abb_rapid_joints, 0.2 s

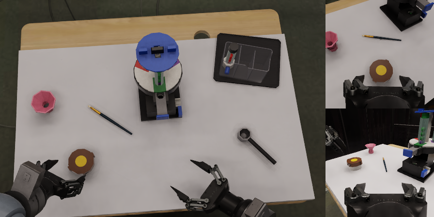R joints -87 66 17 115 6 -12 -27, 355 -18 84, 60 70 -38, 75 -66 -5, 81. L joints 69 -11 -8 -122 -70 37 -9, 387 260 88, 46 -28 -84, -52 -86 0, 80. Camera 175 44 1147, 32 -2 -95, -7 -100 0
T_ROB_R: MoveAbsJ [-86.8,66.3,16.8,115.0,5.9,-11.7,-27.5], vmax, fine, tool0;
T_ROB_R: g_MoveTo 81.2;
T_ROB_L: MoveAbsJ [69.2,-11.0,-8.0,-122.2,-70.4,36.6,-9.0], vmax, fine, tool0;
T_ROB_L: g_MoveTo 80.0;

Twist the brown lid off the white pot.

T_ROB_R: MoveAbsJ [-82.3,68.5,12.6,110.4,3.9,-9.9,-28.4], vmax, fine, tool0;
T_ROB_R: g_MoveTo 79.9;
T_ROB_L: MoveAbsJ [66.7,-9.8,-4.9,-122.1,-71.3,35.4,-9.4], vmax, fine, tool0;
T_ROB_L: g_MoveTo 79.8;
